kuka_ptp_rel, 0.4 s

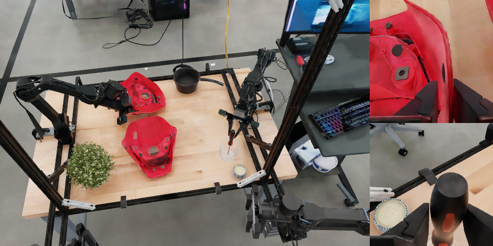R joints 56 36 27 -25 1 1, -208 -312 174, -67 48 -56, 58 81 0, 23. L joints 10 77 36 -4 -4 23, 65 110 105, 17 -69 -70, -95 7 -30, 7. Camera -888 5 1172, 61 -10 -79, -16 -99 0

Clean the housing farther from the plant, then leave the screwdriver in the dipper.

R: PTP_REL {A1 -0.30, A2 -0.19, A3 -1.60, A4 1.44, A5 -0.23, A6 -0.15}
R: GRIP(0.0)
L: GRIP(0.0)
